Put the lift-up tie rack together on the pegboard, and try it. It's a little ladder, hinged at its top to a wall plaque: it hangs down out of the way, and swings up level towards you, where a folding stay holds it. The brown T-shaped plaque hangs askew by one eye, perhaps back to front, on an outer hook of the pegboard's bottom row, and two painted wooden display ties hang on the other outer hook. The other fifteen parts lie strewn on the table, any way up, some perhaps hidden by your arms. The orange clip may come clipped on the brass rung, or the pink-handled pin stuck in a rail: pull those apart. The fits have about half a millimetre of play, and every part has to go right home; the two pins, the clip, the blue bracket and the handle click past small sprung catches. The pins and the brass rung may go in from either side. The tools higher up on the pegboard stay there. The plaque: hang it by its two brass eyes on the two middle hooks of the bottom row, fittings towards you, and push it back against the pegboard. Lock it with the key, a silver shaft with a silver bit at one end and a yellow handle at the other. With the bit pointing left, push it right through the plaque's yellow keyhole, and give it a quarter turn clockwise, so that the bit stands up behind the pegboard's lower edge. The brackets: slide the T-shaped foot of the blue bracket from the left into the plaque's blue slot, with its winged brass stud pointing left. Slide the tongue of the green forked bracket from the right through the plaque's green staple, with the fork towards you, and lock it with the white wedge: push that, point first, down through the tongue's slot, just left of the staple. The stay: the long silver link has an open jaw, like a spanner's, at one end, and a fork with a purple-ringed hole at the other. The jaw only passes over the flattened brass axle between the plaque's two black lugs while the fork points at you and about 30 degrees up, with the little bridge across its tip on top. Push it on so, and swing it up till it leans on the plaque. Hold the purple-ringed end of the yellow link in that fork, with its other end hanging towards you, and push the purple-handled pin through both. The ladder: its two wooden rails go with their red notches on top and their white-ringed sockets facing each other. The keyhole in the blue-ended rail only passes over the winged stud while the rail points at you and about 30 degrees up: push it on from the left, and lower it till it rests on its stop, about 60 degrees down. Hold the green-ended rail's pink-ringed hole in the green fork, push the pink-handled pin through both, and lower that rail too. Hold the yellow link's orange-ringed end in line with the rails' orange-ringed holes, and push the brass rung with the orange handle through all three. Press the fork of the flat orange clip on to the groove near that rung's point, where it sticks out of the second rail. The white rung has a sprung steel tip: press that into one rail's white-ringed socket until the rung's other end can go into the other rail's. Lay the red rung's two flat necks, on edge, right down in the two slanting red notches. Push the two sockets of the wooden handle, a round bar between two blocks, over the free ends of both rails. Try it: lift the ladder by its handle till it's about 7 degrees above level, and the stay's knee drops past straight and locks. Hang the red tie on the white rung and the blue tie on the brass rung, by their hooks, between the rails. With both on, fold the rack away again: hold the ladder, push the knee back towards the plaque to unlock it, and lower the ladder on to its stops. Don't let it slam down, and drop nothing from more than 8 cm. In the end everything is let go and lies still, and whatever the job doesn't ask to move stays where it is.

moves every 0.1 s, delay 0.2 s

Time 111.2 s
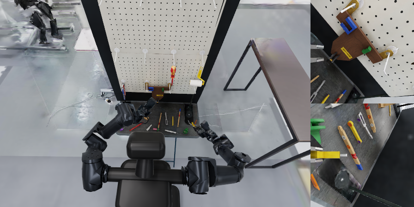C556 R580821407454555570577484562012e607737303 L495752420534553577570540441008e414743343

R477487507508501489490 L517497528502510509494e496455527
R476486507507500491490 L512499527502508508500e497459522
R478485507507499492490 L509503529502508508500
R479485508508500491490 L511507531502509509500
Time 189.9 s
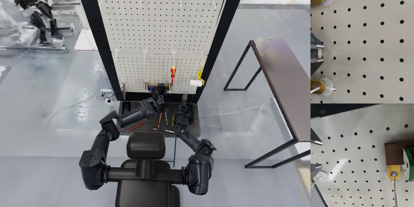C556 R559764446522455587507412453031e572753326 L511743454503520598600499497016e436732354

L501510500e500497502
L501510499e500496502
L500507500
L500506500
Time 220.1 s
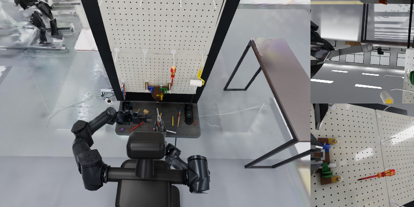C556 R508768396493449586599506511017e561768296 L494769395600498497498400504023e398735342

R495509531489505497490 L491519493510494495500
R495505526491504498490 L490520492508495496500
R495503524493504499490 L491518493508495495500
R497505524493504498490 L491517494509495495500
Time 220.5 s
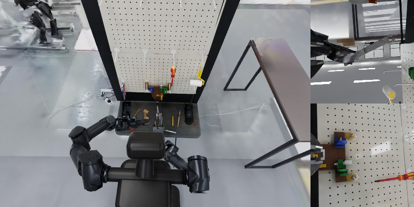C556 R506772408499464593600503503017e560768300 L490778391600492504492401490023e394740335

R497504522494503498490e497497517 L491519492508496496500
R499501513497502499490e502496515 L495511495504497497500e501510489
R498500510 L496510497503497498500e502510490
R500504509499501499490 L495509498505497497500
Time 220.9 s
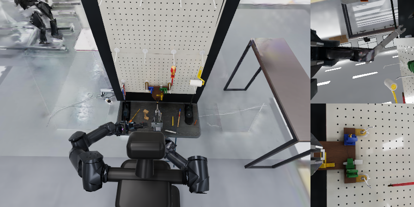C556 R505775415502472596600501498017e558767303 L487783390599485508487403479023e394744330

R499503509 L495510497505497497500
R499501507 L496508498503498498500
R500501507499500500490e503496512 L497507498503498499500
R500500506e505495512 L497505499503498499500
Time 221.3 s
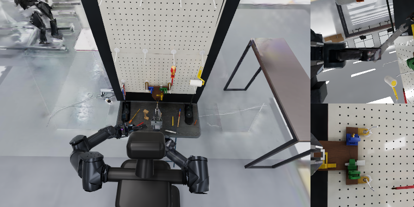C556 R505776418503473596600500497017e557766307 L485787388597480511484405472023e395747327

R500499505 L498505498502499498500
R501501504 L497506499502499498500
R501502504 L498506498502498499500
R499499503 L499504498
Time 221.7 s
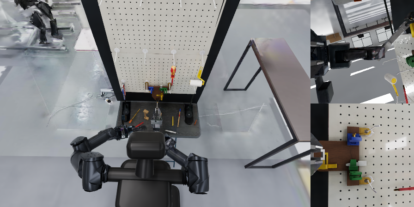C556 R505777420503474597600500497017e558765310 L484789388597478512483407468023e395748326

R499499502e502498506
Re502498506
hold
hold
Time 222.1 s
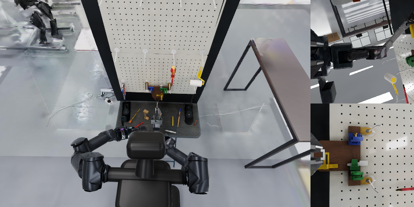C556 R504777421503474597600500497017e557765311 L484791387597477513483407467023e395749325

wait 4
R500501501
R500501502499500501490
R500501502
R499500502
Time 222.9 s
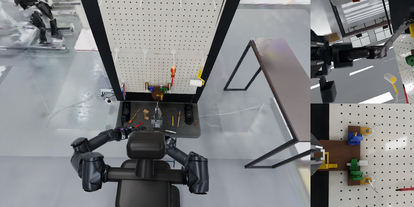C556 R505778421503475597600500497017e558765312 L484790387597478513483407467023e395749325

R499501502e502497507
R499501503e503496508
R499502504
R499502504
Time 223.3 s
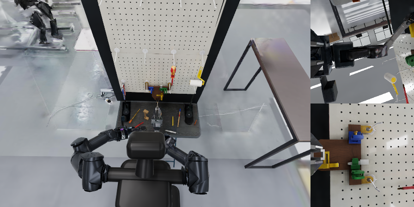C556 R505778422503475597600501497017e558764313 L484790387597478513483407467023e395749325

R499503504
R498503505
R498503506
R499504507e497496510
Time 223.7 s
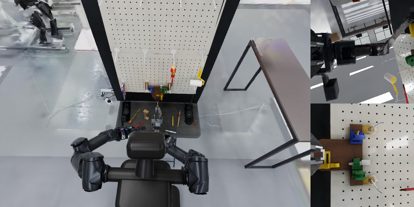C556 R505779424503475597600501497017e557763315 L484790387597478513483407467023e395749325

R499503505e500496509
R499502504
R499502503
R499501502
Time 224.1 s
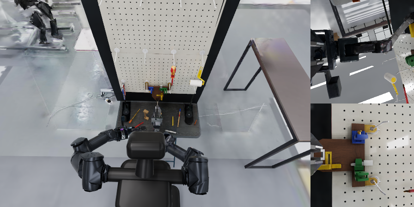C556 R505780426503475597600501497017e556762318 L484790387597478513483407467023e395749325

hold
hold
hold
R499498502496500500490
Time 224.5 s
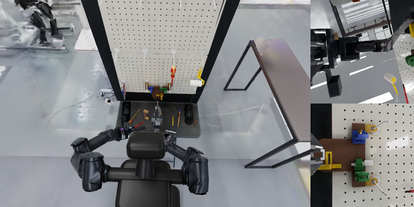C556 R505780426503475597600501497017e556762318 L484790387597478513483407467023e395749325

R499495503492500500490
R500491504488500500490
R500489505484500500490
R500488507483499501490
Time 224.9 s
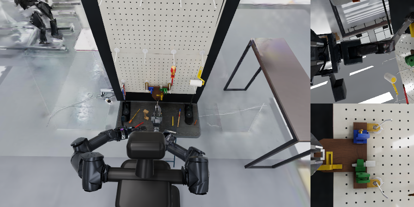C556 R505779428504483598600500496017e559762318 L484790387597478513483407467023e395749325

R501488508484499501490
R500488509485499500490
R500488510485500500490
R500489511485500501490
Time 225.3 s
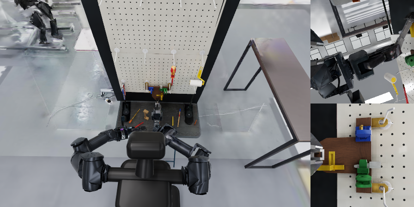C556 R505775431503511599600500497017e567758321 L484790387597478513483407467023e395749325

R500489512485500501490
R500490513485500500490
R500491513485500500490
R501492514485500501490
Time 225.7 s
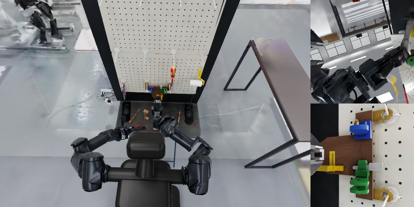C556 R505772436503534594600500497017e567753328 L484790387597478513483407467023e395749325

R501492515485500501490
R500493515485500500490
R500494516485501500490
R500496516485501501490
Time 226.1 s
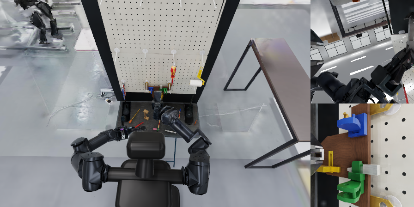C556 R505770441502555583600500497017e563747337 L484790387597478513483407467023e395749325

R501497515486500501490e488470527
R501497511491500500490e495476519
R500498509493500499490
R500499508492500500490
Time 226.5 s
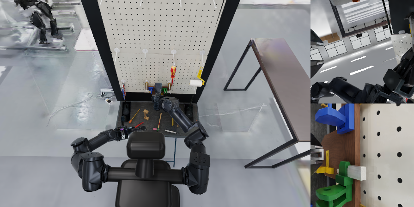C556 R506769446502570571600501497017e558737347 L484790387597478513483407467023e395749325

R500499509492500500490
R500499508493500500490
R500499508493501500490
R500500508492501500490e491472514
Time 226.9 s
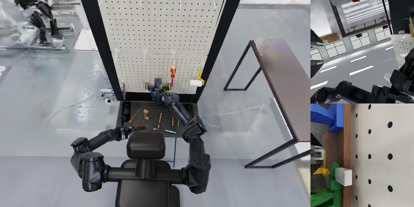C556 R506769448502578563600500497017e554729352 L484790387597478513483407467023e395749325

R500499506494500500490e496476511
R500499503
hold
hold
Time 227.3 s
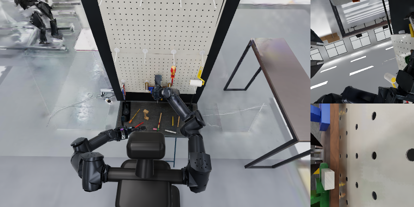C556 R506769450502583556600500497017e551722356 L484790387597478513483407467023e395749325

hold
R500499501501500500514
R500499500501500500505
hold
R501502499
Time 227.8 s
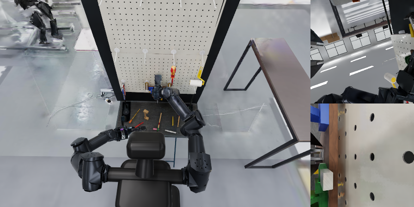C556 R505769451501582557600500497023e551722356 L484790387597478513483407467023e395749325

R501502499
R501502500
R501502500
R501501499499501500505
R500500499500500500505
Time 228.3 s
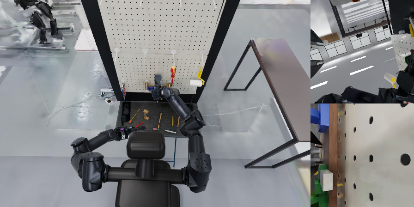C556 R506769451502582557600500497022e551722356 L484790387597478513483407467023e395749325

R500496496500500500505
R500492493
R501487488
R501483484e516502498
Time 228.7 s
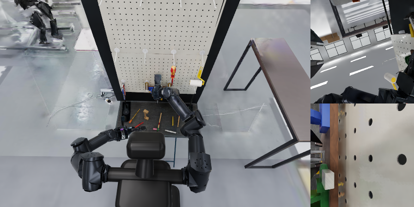C556 R505767449502582557600500496027e553722355 L484790387597478513483407467023e395749325

R500486476e521507494
R503491470
R502506466499500500500
R503518467
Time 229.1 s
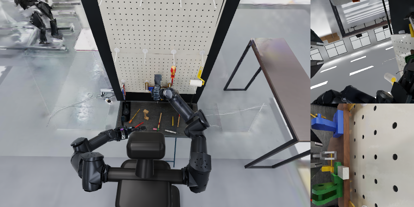C556 R505761442502582557600500496027e558725354 L484790387597478513483407467023e395749325

R504518476e519511489
R506523482498500500500e519506491
R511529485
R510532485498500499500
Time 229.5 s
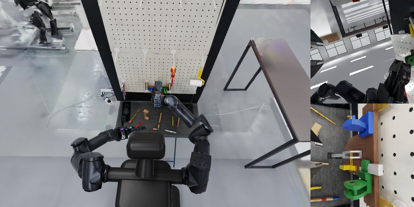C556 R506766431501583556600501496027e565733348 L484790387597478513483407467023e395749325

R509535485497500500500
R509535487
R510537485497500500500
R510537485497500499500e511509488
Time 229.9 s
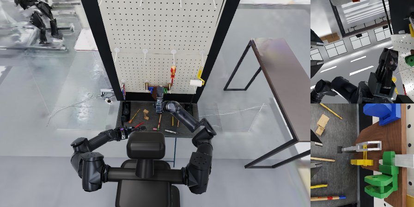C556 R510778426502584555600501495027e570737344 L484790387597478513483407467023e395749325

R510537486498500499500e511508488
R511536486498500499500
R513536487497501500500
R514536489
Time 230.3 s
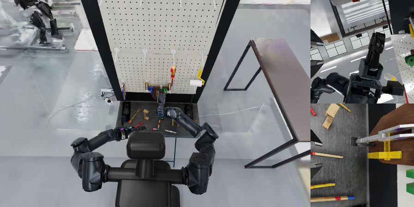C556 R513792421502585553600500495027e574741339 L484790387597478513483407467023e395749325

R516535491
R519534495497500499500
R523533499
R525530502
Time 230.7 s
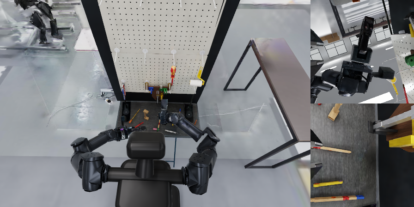C556 R519805419501586551600501495027e576743335 L484790387597478513483407467023e395749325

R525530502
R526530503498501500500
R526528504
R518518502
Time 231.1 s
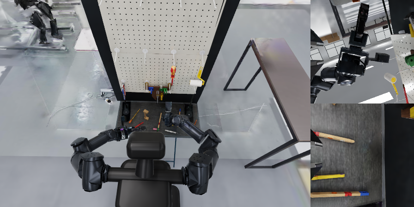C556 R528816421501587550600502495027e578744334 L484790387597478513483407467023e395749325

R514515502
R513515503
R515515502
R511512502
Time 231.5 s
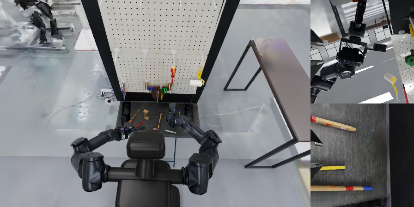C556 R534823422502587549600501495027e578744334 L484790387597478513483407467023e395749325

R509509502e496503499
R507507501499500499500
R504508499
R504508499
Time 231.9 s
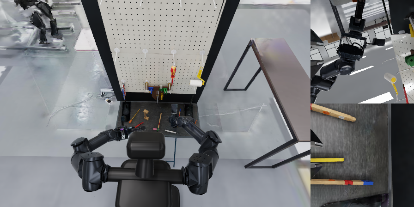C556 R538826424502587549600500495027e578744334 L484790387597478513483407467023e395749325

R505507500
R505506501
R504505501
R501502500
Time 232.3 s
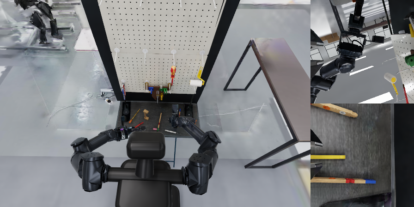C556 R540829424502588548600500495027e577744334 L484790387597478513483407467023e395749325

hold
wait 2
R499505501
R499510503
R500516504
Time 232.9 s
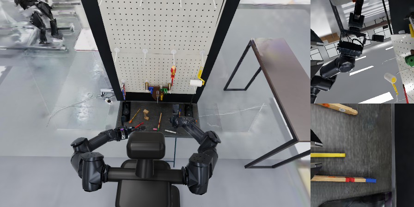C556 R541830424502587548600500495027e576744334 L484790387597478513483407467023e395749325

R501517505
R500515504
R500510503
R500508503
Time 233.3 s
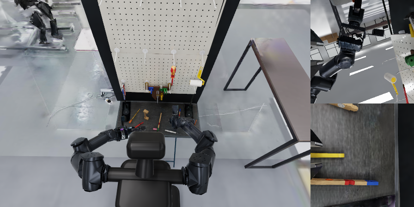C556 R541836426502588548600500495027e572745336 L484790387597478513483407467023e395749325

R501508504
R500508503
R500507503
R500506502
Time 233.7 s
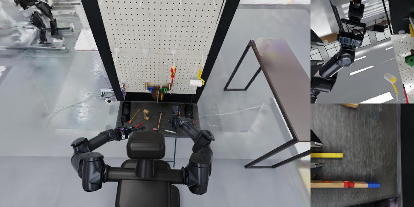C556 R541839427502588548600500495027e568745337 L484790387597478513483407467023e395749325

R501505502
R500505502
R500503501
hold
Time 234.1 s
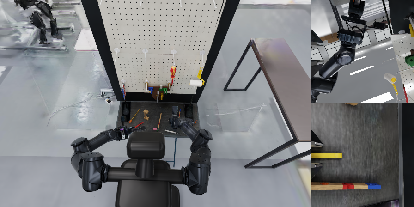C556 R541842428502588548600500495027e566745338 L484790387597478513483407467023e395749325

R501500500500500501473
R501500500500500501473
R502501500500501500484
R501501499499501500493
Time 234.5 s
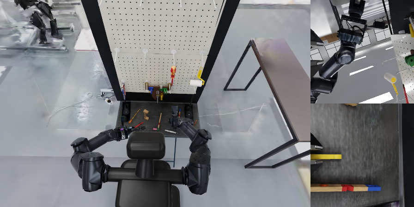C556 R540842429502587548600501495008e565745339 L484790387597478513483407467023e395749325

R501501499499500500493
R501501499500500500493
hold
R501501499
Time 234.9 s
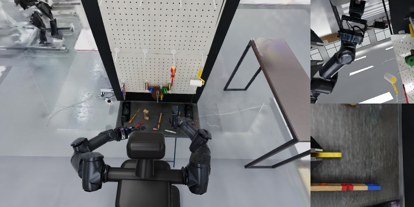C556 R540841429502588548600501494008e565745339 L484790387597478513483407467023e395749325

R502502499
R502502499
R501501498
hold
hold
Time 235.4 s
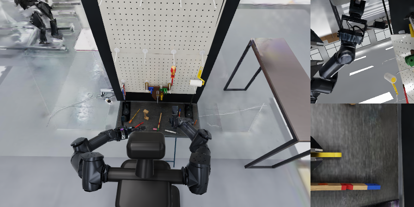C556 R541841429502587549600501494008e565745339 L484790387597478513483407467023e395749325

R501501499
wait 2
L496502501502500502500
L493504502503500504500
R501497499 L487508504506500507500
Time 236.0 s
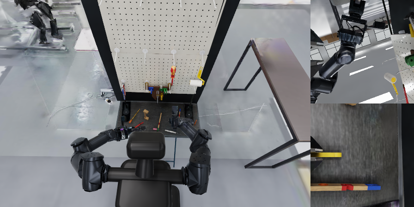C556 R540841429502587549600501494008e566745339 L483791387597478513484407466023e395749325

R501493498 L482511505508500510500
R499482497 L477514507509499513500
R498473496 L474516508511499514500
R493467498502499500493 L476514507510499513500
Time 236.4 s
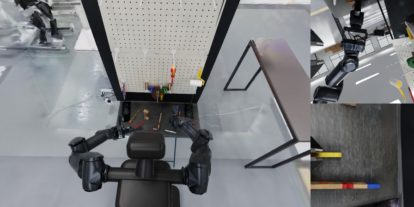C556 R541838427502588548600501494008e569745338 L476796389599491512497410457023e392746325

R489466500504499500493 L478513506509499512500
R488474500504499501493 L484509504507500509500
R486475500504499500493 L486508504506500508500
R483472500505500500493 L486509505507500509500
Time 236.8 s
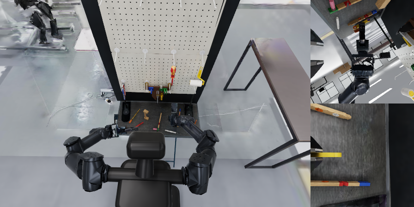C556 R537826427502586551600501495008e575744335 L467802391599506513512417445023e387743324

R478468502506499501493 L483510505507499509500
R487480501504499500493 L490505503504499505500
R487480502504500500493 L490506503504500506505
R483474502505500500493 L487510503506500508505
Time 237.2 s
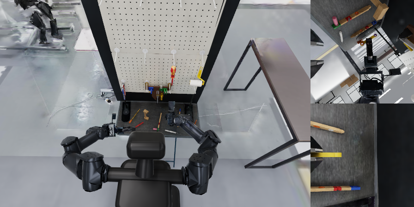C556 R531815428502582557600501495008e577744334 L461805393598516515522424439023e385741323

R477468503506499501493e495505498 L483510505507499509500
R484479502504499501493e495505498 L489506503505500506500
R483480500504499501493 L490506502504500506500
R482475501505500500493 L487509504506500508500
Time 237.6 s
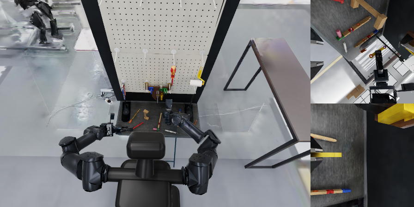C556 R524805429502578562600501495008e577745334 L456809394595525517530432433028e383740322

R476468503506499501493 L483510505507499509500
R483477502504499500493 L489506504505499506500
R484476503505499500493 L489507503504500506500
R481472503506500500493 L487510503506500508500
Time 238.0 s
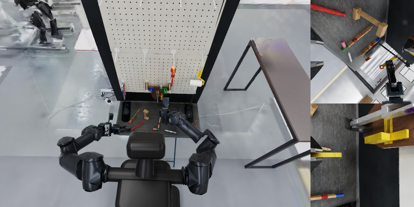C556 R518796429502574567600501496008e575745334 L450813396592534520537441428028e381739321

R476466503507499501493 L483511504507499509500e497501494
R483476502504499501493 L488507502504499506500
R485476505504499500493 L488508503505499506500
R482471506505500500493 L482511505508500510500
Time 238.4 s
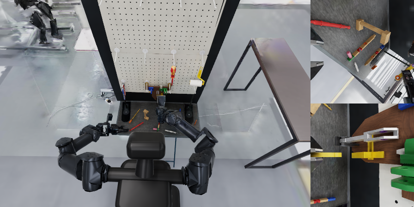C556 R512786429502570572600501496008e572745336 L445817397588542523544451424028e380738320

R481471506506499501493e488500505 L482511504506499509500
R487478509504499501493 L480513504507499510500
R492484511 L476517505509499513500
R495489510 L474518505509499513505
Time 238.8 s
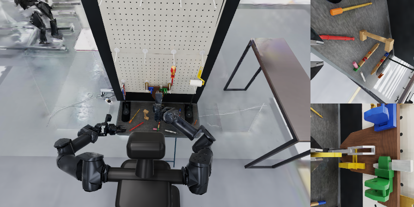C556 R506777432502565576600501496008e569744338 L438821400581551529549467420028e379738319

R498493508 L478515503508499511505
R499497505 L483512502506499509500
R499498503 L486510501504500508500
R498498501 L488508502504500506500
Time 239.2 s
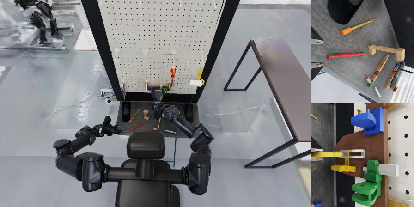C556 R506775435502565576600501496008e567743340 L429827402571559537555486417032e378737318

R498498501 L490506503504500505500
R499499501 L492505502503499504500
R499499501 L494505500502499503500
L495504499
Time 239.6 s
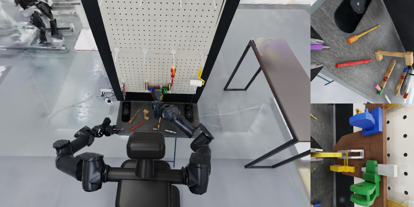C556 R505774435502565576600501496008e567743340 L425829403567562540556494417032e378737317

L495504500501500503500
L494505501502500504500
L495504501502500503500
L497502501
